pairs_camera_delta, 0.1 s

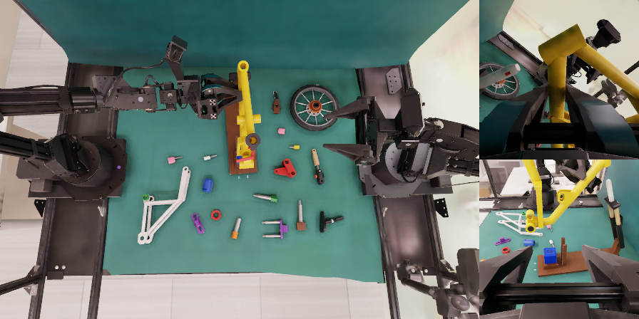R 204 -65 566, -98 -2 19, 6 -98 21, 61. L 7 -150 550, 99 -9 6, 11 61 -79, 17. Camera 793, 2 -22 -97

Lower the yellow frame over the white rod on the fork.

R: position x=+0 y=+0 z=+0 | L: position x=+1 y=-4 z=+11 rotation rx=+3.7 ry=+0.8 rz=+0.8 grip=-17
